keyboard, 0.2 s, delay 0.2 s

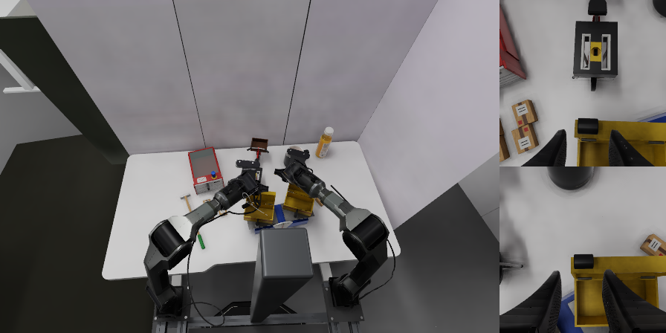R 170 860 514, 14 89 44, 95 1 -30, 31. L -3 863 473, 5 89 46, 99 1 -12, 31. Camera 1072, 0 84 55, 100 0 0

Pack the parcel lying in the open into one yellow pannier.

R> d1 f1 s2 L> a2 f2 s1
